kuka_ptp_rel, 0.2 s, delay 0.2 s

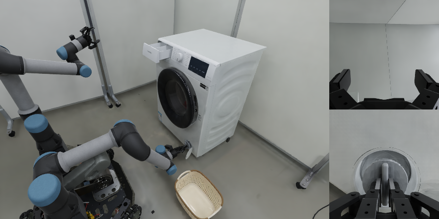R joints -185 -7 64 -57 85 -220, 892 -171 94, 100 0 0, 0 -77 64, 8. L joints -170 -88 111 -215 -81 -88, 551 528 893, 92 33 21, -20 -7 98, 84. Camera 233 -835 1245, 44 64 -63, 83 -56 0

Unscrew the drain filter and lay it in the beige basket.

R: PTP_REL {A1 -0.28, A2 -4.69, A3 7.92, A4 -0.30, A5 0.37, A6 1.52}
R: GRIP(0.1)
L: GRIP(84.0)
